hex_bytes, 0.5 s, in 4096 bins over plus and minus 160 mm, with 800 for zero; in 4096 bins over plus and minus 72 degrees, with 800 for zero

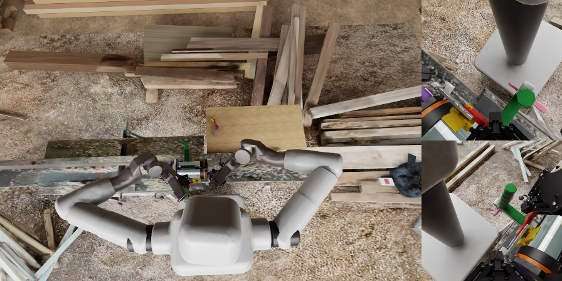R -10 1141 162, -57 72 -40, -67 -12 73, 0. L -126 1166 149, 46 85 -26, -74 21 -64, 0. Camera 1349, -1 95 32, 100 1 0

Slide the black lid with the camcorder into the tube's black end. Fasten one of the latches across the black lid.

800800800800800800FFF7E08027EE8057F6802FFF
